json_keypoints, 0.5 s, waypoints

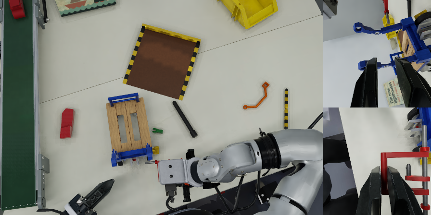R 187 -19 99, 15 59 -79, 97 -24 1, 7. L 220 112 129, 44 -90 -3, 20 13 -97, 20. Camera 78 37 947, 32 -11 -94, -33 -94 0
{"right": {"points": [168.3, -90.0, 193.4, 173.8, -15.6, 98.4, 199.9, -22.1, 98.6]}, "left": {"points": [168.0, 219.8, 133.0, 224.4, 114.5, 109.9, 216.3, 109.3, 148.9]}}

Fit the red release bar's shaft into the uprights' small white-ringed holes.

{"right": {"points": [165.8, -77.9, 193.0, 187.4, -0.7, 103.2, 206.7, -5.3, 106.0]}, "left": {"points": [147.0, 190.3, 117.7, 206.5, 86.3, 97.5, 196.6, 80.6, 134.2]}}
